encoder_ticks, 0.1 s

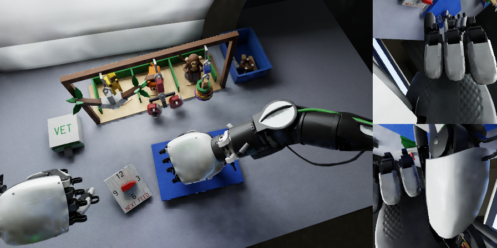R joints -32 -74 66 -97 35 -17, 365 -25 35, 0 0 -100, 2 -100 0, 30, tips 22 102 80, 26 49 87, 23 74 8, 41 72 -2, 58 70 -13. L joints 59 -34 59 68 -64 48, 328 250 120, -6 -1 -100, 6 -100 1, 92, tips 30 -133 70, 33 -17 82, 15 -76 6, 30 -74 -6, 46 -72 -18. Camera 225 27 636, 36 -7 -93, -20 -98 0
1684,1208,2804,947,2446,1855,30,22,102,80,26,49,87,23,74,8,41,72,-2,58,70,-13,2722,1663,2718,2816,1316,2597,92,30,-133,70,33,-17,82,15,-76,6,30,-74,-6,46,-72,-18

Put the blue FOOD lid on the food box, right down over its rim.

1688,1212,2800,946,2445,1857,36,22,102,80,26,49,87,23,74,8,41,72,-2,58,70,-13,2722,1663,2718,2816,1316,2597,96,30,-133,70,34,-17,82,15,-76,6,30,-74,-6,46,-72,-18
